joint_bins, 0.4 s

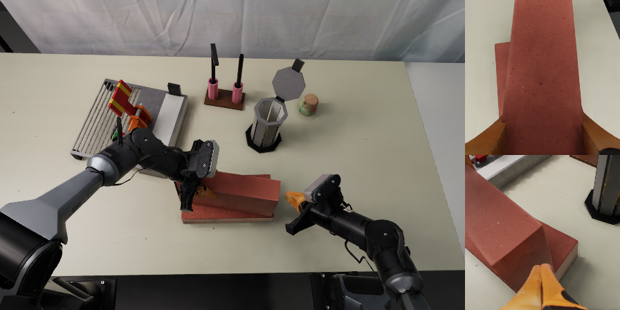R joints -6 55 -15 72 44 -87, 205 -175 153, 55 58 -60, 59 -78 -20, 0. L joints -30 99 -61 -54 55 102, 239 -1 146, -10 -66 -74, -99 15 0, 45. Camera 0 1 847, 41 -6 -91, -3 -100 5

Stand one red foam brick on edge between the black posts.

128 128 128 128 128 128 0 132 109 109 146 141 84 0
